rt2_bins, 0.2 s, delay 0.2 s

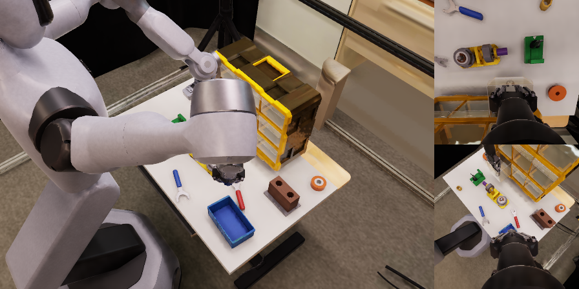R 342 -260 170, 17 20 -97, 77 -64 0, 0. L 527 74 42, 10 -1 -100, 0 100 0, 31. Camera -55 -728 1128, 38 50 -78, 79 -61 0

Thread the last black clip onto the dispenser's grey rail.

0 128 128 128 128 128 128 255 126 129 157 128 128 128 255
